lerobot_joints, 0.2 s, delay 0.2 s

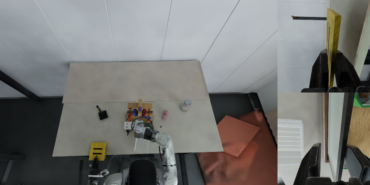R joints -110 -16 84 19 40 72 53, 303 18 100, 12 -2 -99, 99 -1 12, 29. L joints 50 30 18 1 63 -29 51, 112 291 42, 100 1 -2, -2 -1 -100, 5. Camera 78 22 1104, 44 1 -90, 3 -100 1
{"right_j1.pos": -110.1, "right_j2.pos": -15.7, "right_j3.pos": 84.5, "right_j4.pos": 19.0, "right_j5.pos": 40.3, "right_j6.pos": 72.4, "right_j7.pos": 52.5, "right_grip.pos": 36, "left_j1.pos": 49.5, "left_j2.pos": 29.5, "left_j3.pos": 17.8, "left_j4.pos": 1.0, "left_j5.pos": 63.2, "left_j6.pos": -29.5, "left_j7.pos": 51.4, "left_grip.pos": 6}

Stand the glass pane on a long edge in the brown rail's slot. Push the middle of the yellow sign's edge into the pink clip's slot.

{"right_j1.pos": -113.6, "right_j2.pos": -16.8, "right_j3.pos": 84.6, "right_j4.pos": 18.2, "right_j5.pos": 41.0, "right_j6.pos": 73.4, "right_j7.pos": 55.5, "right_grip.pos": 37, "left_j1.pos": 49.5, "left_j2.pos": 29.5, "left_j3.pos": 17.8, "left_j4.pos": 1.0, "left_j5.pos": 63.2, "left_j6.pos": -29.5, "left_j7.pos": 51.4, "left_grip.pos": 0}
